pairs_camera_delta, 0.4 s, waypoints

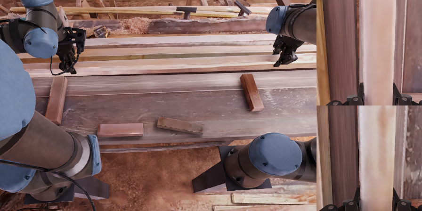R 505 -194 843, -3 47 88, 7 88 -46, 40. L -346 -154 799, -3 46 89, 7 89 -46, 36. Camera 757, 3 -46 -89

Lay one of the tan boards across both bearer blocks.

R: position x=-30 y=+30 z=-50 rotation rx=+0.4 ry=+0.0 rz=+0.0 grip=-40 | L: position x=-30 y=+31 z=-49 rotation rx=+0.2 ry=-0.1 rz=+0.0 grip=-36
